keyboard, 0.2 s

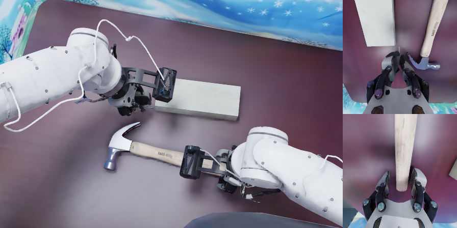R 124 1011 153, -21 98 4, 21 1 98, 59. L -73 957 302, 36 93 -7, -14 -2 -99, 1. Camera 1025, 0 96 28, 100 0 0

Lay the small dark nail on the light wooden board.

R> r10 s1 L> d26 r5 w7 j1 x1
